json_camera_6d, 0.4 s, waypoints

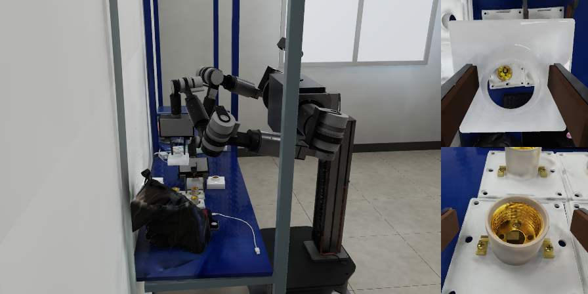R -115 193 1855, 10 78 -62, -99 4 -12, 73. L -178 19 1732, 0 86 50, 100 -1 3, 45. Camera 847, 0 -94 -34
{"right": {"position": [-0.115, 0.193, 1.855], "rotation": [0.065, -0.630, -0.773, -0.992, 0.040, -0.116], "gripper": 0.073}, "left": {"position": [-0.178, 0.019, 1.732], "rotation": [-0.036, -0.502, 0.864, 0.999, -0.014, 0.033], "gripper": 0.045}}

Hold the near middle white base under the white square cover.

{"right": {"position": [-0.115, 0.193, 1.855], "rotation": [0.063, -0.630, -0.774, -0.993, 0.042, -0.115], "gripper": 0.009}, "left": {"position": [-0.178, 0.019, 1.732], "rotation": [-0.035, -0.501, 0.865, 0.999, -0.014, 0.033], "gripper": 0.000}}
